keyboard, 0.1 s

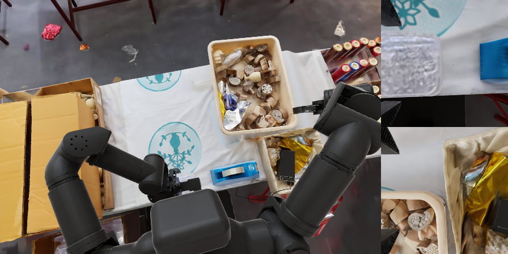R 489 991 345, -19 96 21, -98 -17 -11, 108. L -39 1103 33, 24 96 12, 20 7 -98, 108. Camera 1119, 0 96 27, 100 0 0

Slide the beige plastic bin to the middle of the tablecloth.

R> x1 L> a1 r4 s1 x1
